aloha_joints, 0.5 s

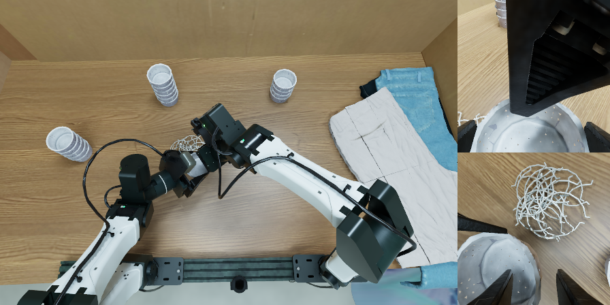R joints 44 105 79 -35 -11 8, 304 81 138, 19 45 -87, 64 -73 -24, 31. L joints -5 69 18 18 44 24, 278 109 131, 54 -74 -40, -81 -59 1, 76. Camera 75 32 801, 33 -2 -94, -2 -100 1
[-0.085, 1.212, 0.313, 0.315, 0.766, 0.415, 0.83, 0.769, 1.839, 1.376, -0.615, -0.199, 0.137, 0.34]

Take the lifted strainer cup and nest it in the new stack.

[-0.085, 1.212, 0.313, 0.315, 0.766, 0.415, 0.66, 0.771, 1.876, 1.385, -0.623, -0.198, 0.152, 0.35]
